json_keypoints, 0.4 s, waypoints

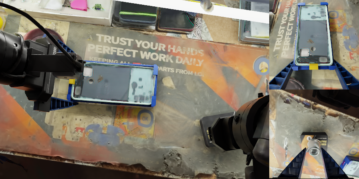R 300 -183 67, 6 2 -100, -31 95 0, 37. L 357 136 16, 4 -62 -79, -100 -7 0, 88. Camera 206 -12 789, 19 3 -98, 14 -99 0
{"right": {"points": [292.7, -185.9, 187.0, 309.0, -210.3, 67.1, 291.4, -155.7, 67.4]}, "left": {"points": [352.1, 209.8, 110.0, 303.6, 132.0, 15.7, 411.4, 139.5, 15.9]}}

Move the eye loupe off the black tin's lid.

{"right": {"points": [265.3, -249.2, 191.5, 278.7, -263.4, 71.8, 267.9, -229.6, 71.8]}, "left": {"points": [351.5, 209.4, 109.7, 309.3, 132.0, 15.4, 404.2, 138.7, 15.5]}}
